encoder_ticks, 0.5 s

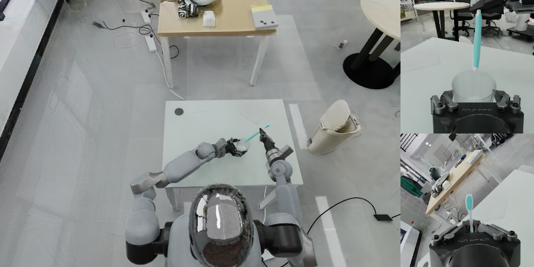R joints -75 62 34 113 78 -24 25, 572 -315 192, 94 9 -33, -16 -73 -66, 6. L joints 27 -76 37 -72 -37 23 12, 540 -234 58, 36 -79 -49, -91 -42 0, 78. Camera -82 50 1322, 49 -2 -87, -3 -100 1
1200,2755,2435,3333,2933,1778,2327,6,2352,1187,2464,1225,1626,2305,2188,78

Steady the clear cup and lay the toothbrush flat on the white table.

1295,2742,2430,3305,3078,1719,2508,0,2351,1189,2469,1223,1622,2307,2184,102
